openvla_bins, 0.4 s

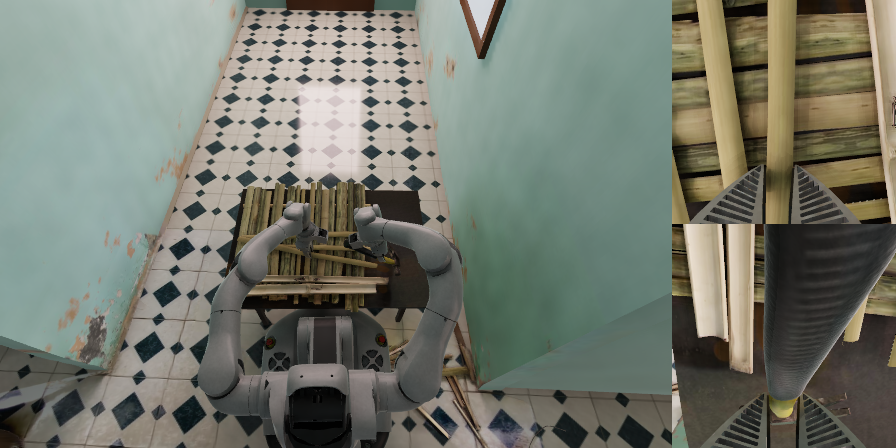R 188 133 1421, 26 47 84, -5 -87 50, 24. L -114 130 1543, 6 52 85, -18 84 -51, 21. Camera 1408, 0 -55 -83

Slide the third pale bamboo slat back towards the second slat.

128 128 128 128 128 128 9 128 128 128 128 128 128 29
